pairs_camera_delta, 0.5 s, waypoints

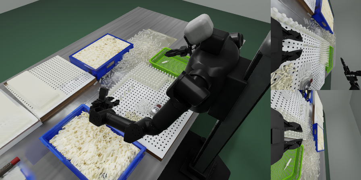R 248 -290 1471, -87 5 50, 38 -57 73, 30. L -141 68 1316, 40 -21 89, 88 34 -32, 37. Camera 1075, 0 -69 -73

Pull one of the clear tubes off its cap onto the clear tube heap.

R: position x=-191 y=+38 z=-48 rotation rx=-6.6 ry=-9.2 rz=+5.8 grip=-1 | L: position x=+0 y=+0 z=+0 rotation rx=+0.0 ry=+0.0 rz=+0.0 grip=-1
